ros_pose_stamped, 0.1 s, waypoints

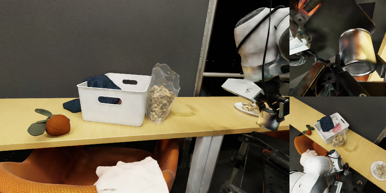R 309 -215 104, -34 -41 -84, 75 -66 2, 58. Camera 346 421 292, 62 -72 -31, -74 -67 6
pose: {position: {x: 0.3089, y: -0.2151, z: 0.1043}, orientation: {x: 0.877, y: 0.391, z: -0.251, w: 0.124}}
gripper: {position: 0.0584}

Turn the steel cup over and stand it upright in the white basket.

pose: {position: {x: 0.3096, y: -0.2159, z: 0.1101}, orientation: {x: 0.866, y: 0.403, z: -0.268, w: 0.124}}
gripper: {position: 0.0183}
